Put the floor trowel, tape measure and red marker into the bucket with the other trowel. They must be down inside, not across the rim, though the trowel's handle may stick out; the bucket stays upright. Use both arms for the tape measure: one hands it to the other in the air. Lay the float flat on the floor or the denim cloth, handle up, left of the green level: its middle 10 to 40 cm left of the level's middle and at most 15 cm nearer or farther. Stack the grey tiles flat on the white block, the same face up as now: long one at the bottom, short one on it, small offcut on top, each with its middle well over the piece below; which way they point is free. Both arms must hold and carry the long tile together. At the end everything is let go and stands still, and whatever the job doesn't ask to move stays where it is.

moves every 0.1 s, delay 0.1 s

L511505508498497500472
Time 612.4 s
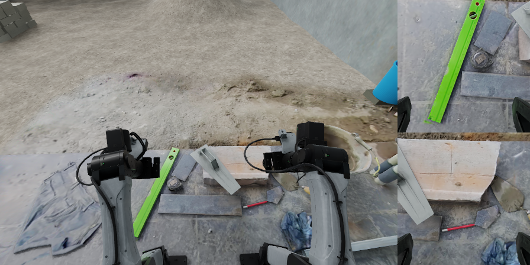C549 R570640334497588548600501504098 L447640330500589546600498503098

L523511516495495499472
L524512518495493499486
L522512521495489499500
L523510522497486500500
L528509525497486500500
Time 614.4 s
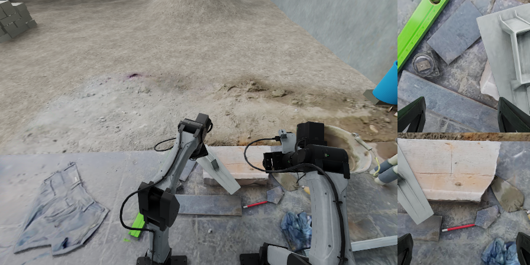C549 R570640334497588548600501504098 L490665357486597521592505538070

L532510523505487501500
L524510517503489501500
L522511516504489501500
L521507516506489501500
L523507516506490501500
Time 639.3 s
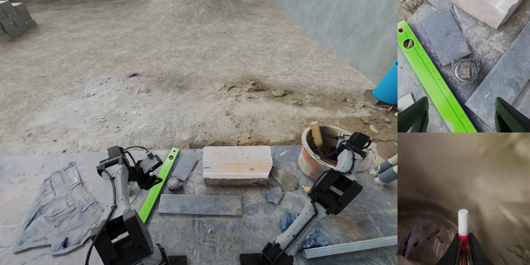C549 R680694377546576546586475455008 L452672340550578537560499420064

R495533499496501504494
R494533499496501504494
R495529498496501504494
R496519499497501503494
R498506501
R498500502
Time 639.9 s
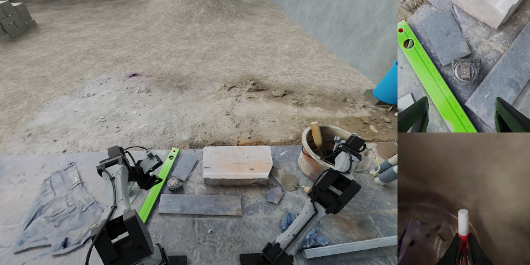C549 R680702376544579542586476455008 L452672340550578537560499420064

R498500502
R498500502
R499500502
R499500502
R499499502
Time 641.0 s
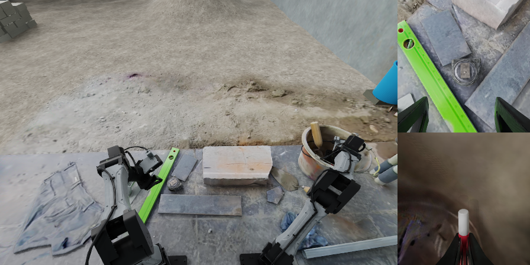C549 R679702376544580542586476455007 L452672340550578537560499420064

R500499501501500499518 L504514501500501500534
R500499501501500499518 L508529502500501500534
R500499500501500500513 L509530501499500499516
R499494498 L510533500
R499487498 L509535502
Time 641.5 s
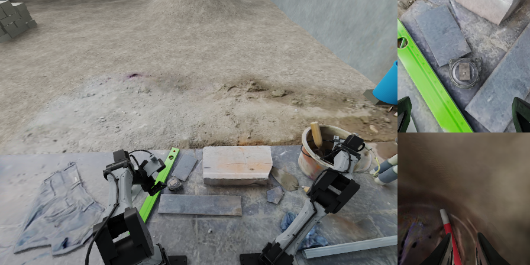C549 R679702376544579542586476455024 L454682341550578538559501419098

R499480498500499501500 L512540501
R501477500 L509529500497499499500
R501466503504499499500 L509531501496499499500
R495463501504498502500 L510538505496498499500
R497464502504499501500 L509535502494498498500
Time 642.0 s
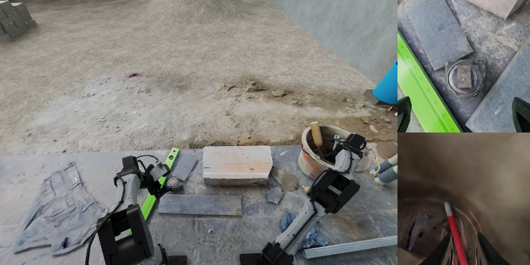C549 R677700375540583540587479456024 L457692343550577540559505419098

R493457503506498501500 L505524497493498498500
R487453500505498503500 L501512499495498499500
R486453500505498503500 L500508501497499500500
R485443503507498500500 L500507501497499500500
R478442502506497500500 L499507501497499500500
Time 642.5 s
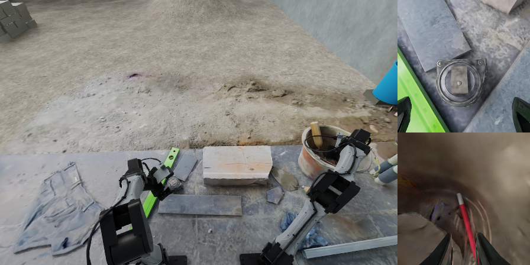C549 R671692374532586540590487458024 L460698342551577538559501419098

R471437499505497501500 L499506501
R482434502507497497500 L499504501
R482427502509497494500
R477429498507497494500
R467433494504496496500
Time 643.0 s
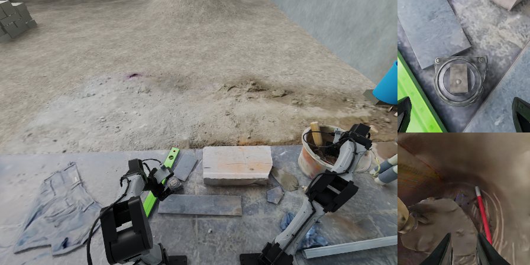C549 R662682373526588540592491461024 L459700342550578536560499420098

R473447495503497496500
R472456493502497497500
R469461488501497499500
R464458485500497499500
R473458488502498497500
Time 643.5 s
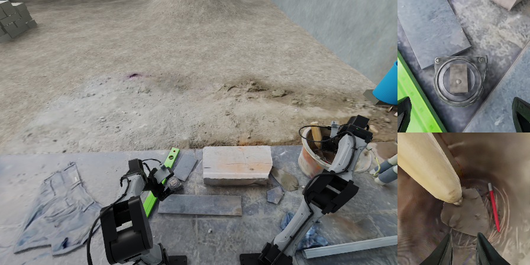C549 R651673372523589540594492466024 L459700342550578536560499420098

R470457488502497497500
R466461485501497498500
R464464484500496498500
R460464484500496498500
R459466482500496498500
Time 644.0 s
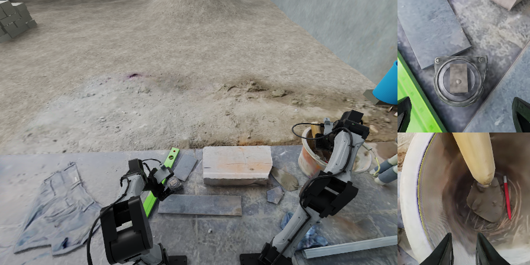C549 R636664369518590539596493473024 L459700342550578536560499420098

R457468480500496498500
R471472483501497498500
R470475483501497498500
R467479481500497498500
R458479480499495499500
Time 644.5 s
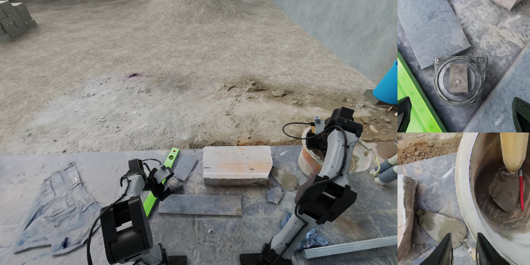C549 R622660365514592537598494479024 L459700342550578536560499420098

R466477483500496498500
R468478482501497498500
R466482480501497498500
R459484478500496499500
R468483481501497498500
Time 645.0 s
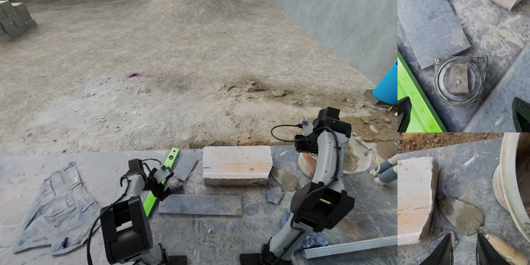C549 R608658361510593535599495486024 L459700342550578537560499420098

R468483480501497498500
R467487478500497499500
R460488477500495499500
R469487481501497499500
R470487480501497499500
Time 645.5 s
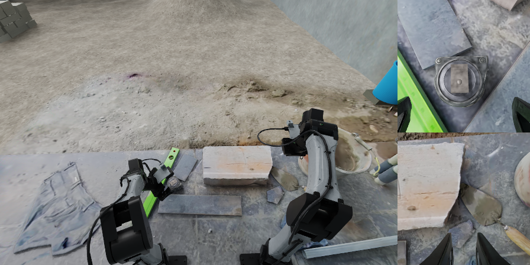C549 R591656356505594534600496496024 L459699343550578537560499420098

R468489479501497499500
R461491476501495499500
R470490480502497499500
R472490479502497499500
R470492478501497500500
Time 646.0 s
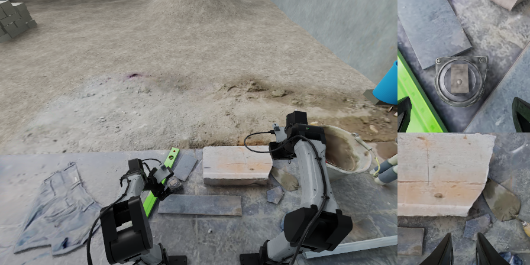C549 R577655352502594533600497503024 L459699343550578537560499420098

R463494477500496500500
R472492480502497500500
R473493480502498500500
R472494479502497500500
R469494479502496500500
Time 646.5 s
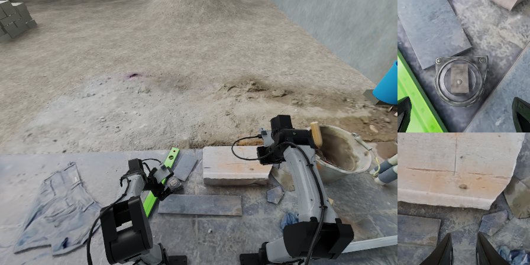C549 R564656347497595531599499511024 L459699343550578537560499420098

R474494480502497500500
R487494484
R491495485
R492495485502500499500
R490495485
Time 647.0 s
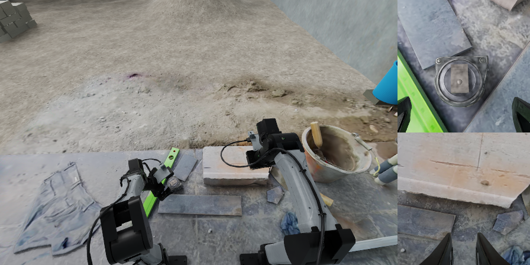C549 R552656343494595530599501517024 L459699343550578537560499420098

R493494486503499499500
R495494487
R496494488
R496494489503500499500
R497494489
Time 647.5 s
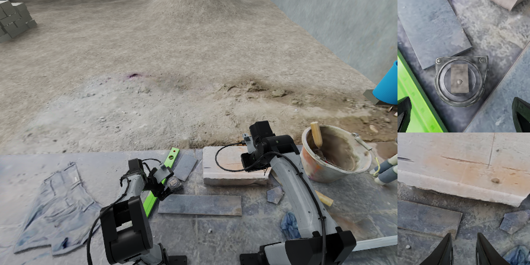C549 R548656341493595530598501519024 L459699343550578537560499420098

R498494490503500499500
R501494491
R503494491
R505494492
R505494492
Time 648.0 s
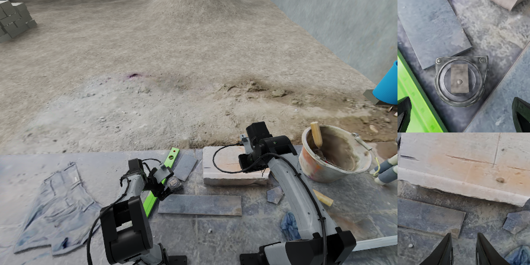C549 R546656340493595530598501520024 L459699343550578537560499420098

R505494492
R505494492
R504493494
R503496497
hold
R501502500
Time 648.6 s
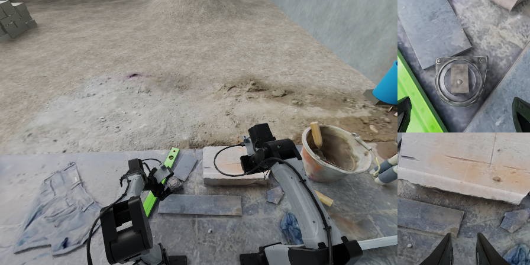C549 R547654338494594533598500519024 L459699343550578537560499420098

hold
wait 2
L505512505500502500500
L510524510500503500500
L512529507498503499500
L511528500496501499500
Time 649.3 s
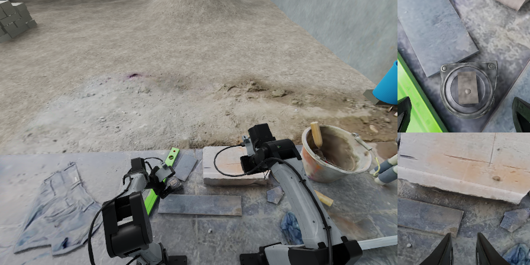C549 R547654338494594533598500519024 L461704347551577537557503418098

L509526496496499499500
L510528493495498498500
L509527489493498498500
L507524488493498499500
L504517487494498499500
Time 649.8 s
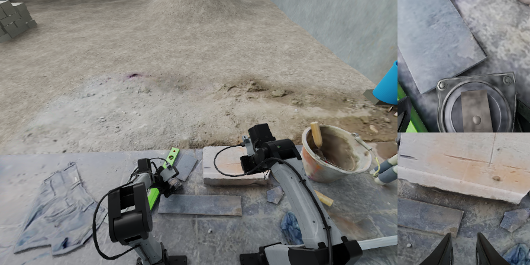C549 R547654338494594533598500519024 L464710350552577538556504417098

L502514487494498499500
L501512487494498499500
L501512487495498500500
L501511488495498500500
L501511487495498500500
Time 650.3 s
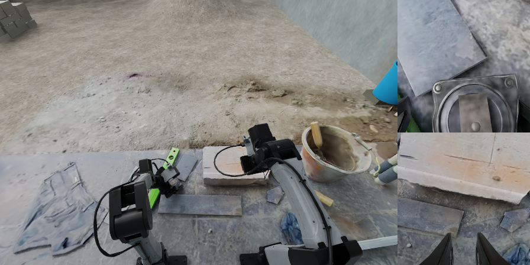C549 R547654338494594533598500519024 L464712350552577538556502417098

L501508490496499500460
L500506492496498500460
L499503496498499500460
L498502498499499501460
L499502498499500501460
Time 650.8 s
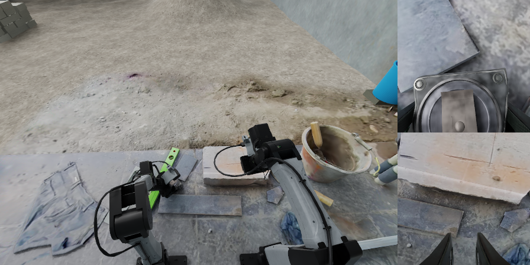C549 R547654338494594533598500519024 L465713348552577536557499418068

L499502498499500501460
L495496501501499501490
L492491504503498502490
L492487503503499502490
L492484501503499502490
L491475499503499502490
L490467499505499501490
L493461498506501500490
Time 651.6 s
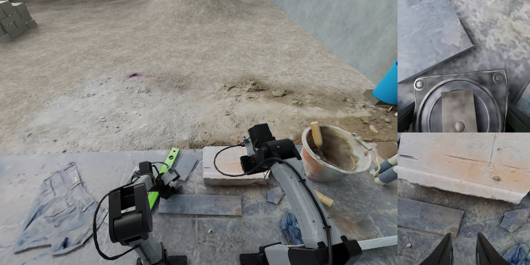C549 R547655338494594533598500519024 L464712343550581531559494420068

L496457498507503499490
L498462505509503499490
L497467516512502499490
L496471520512502499490
L496473519512502499490
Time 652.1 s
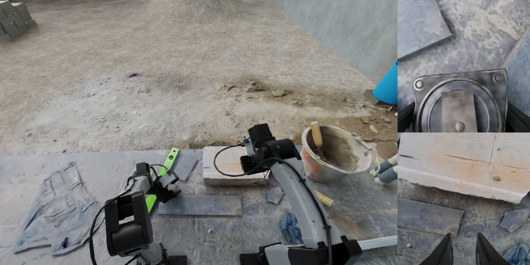C549 R547655338494594533598500519024 L464708338551582527558491419068

L496473520512501499490
L497473520512501499490
L499476517510501498490
L501483511507501497490
L502492505503501497490
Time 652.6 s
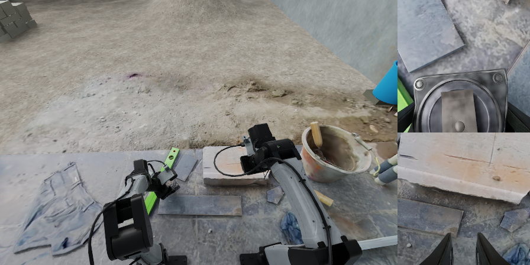C549 R547655338494594533598500519024 L462703342550580533558498418068

L502497501
L501498501
hold
hold
hold
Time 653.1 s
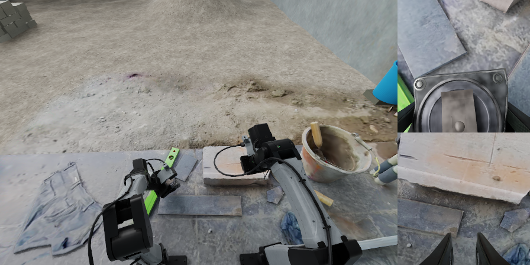C549 R547655338494594533598500519024 L463701343552578535557499418068

hold
hold
R495502504497497509540 L517493501504503496490
R489504507495495517540 L534484503507506492490
R483505511493491526531 L554474503511509487490
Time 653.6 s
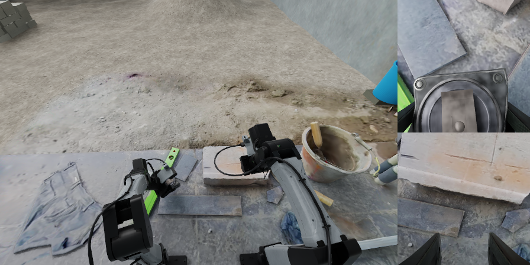C549 R547657339489595529598506519064 L464699345553576538556502417068

R477502513493488532513 L569470498511512483490
R473498514495487536506 L574472492508513480490
R470495514496486538500 L574474489505514479490
R470492513496485539500 L572475488503514480490
R471489514495485539500 L571475487503515480490
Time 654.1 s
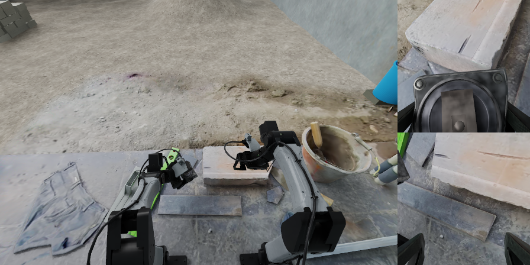C549 R542662343454588512588543523076 L488685350572555542541515410068

R473487515496486537500 L568475486502515481490
R475486516498488535500 L564477485500514482490
R476488515502492528500 L555484485497512486490
R477491515505495522500 L546493487495511489490
R483489510506497514500 L529505491493506493490
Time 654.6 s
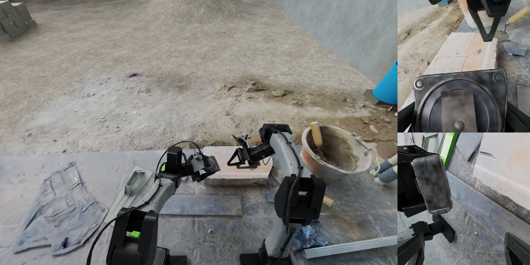C549 R533664347422562493559577522076 L516668349590529531525524406068

R490489507505499509500 L515510496492502497490
R493491505505499506500 L507512497492500499490
R494493504504499504500 L506513498494500500490
R495494503504499503500 L506513498495500501490
R496494503504499503500 L505513498495500501490
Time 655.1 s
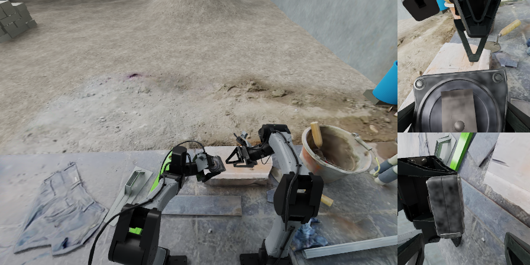C549 R531662348418558494555580523076 L518668348592527529524520405068

R496495502503499502500 L504511498496500501490
R497496502502499502500 L502508499
R498497501 L501506500
R499497501 L500505500
L499505500
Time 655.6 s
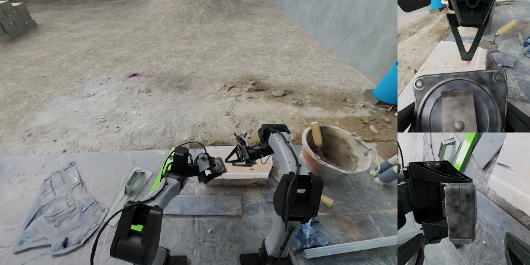C549 R530661348417555494552581526076 L520670348592528527523517404068

L499504500
L499503500
L499502500
hold
hold
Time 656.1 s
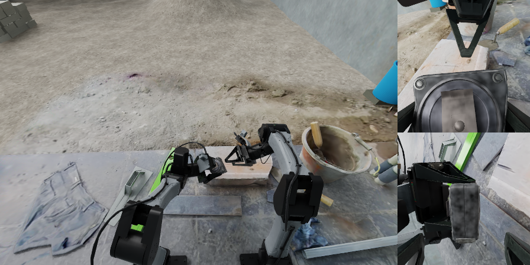C549 R530661348417555495552581526076 L520670348592528527523517404068

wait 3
R491507500
R484512500
R484512495
R486511490494501500500
R488508491496502500500
R488506491497502500500
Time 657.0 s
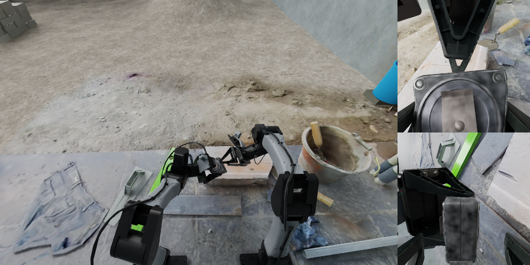C549 R525665350417556495552580530076 L520670348592528527523517404068

R490503490496502500500
R492500490497502500500
R495499490498502500500
R495499490
R495499491
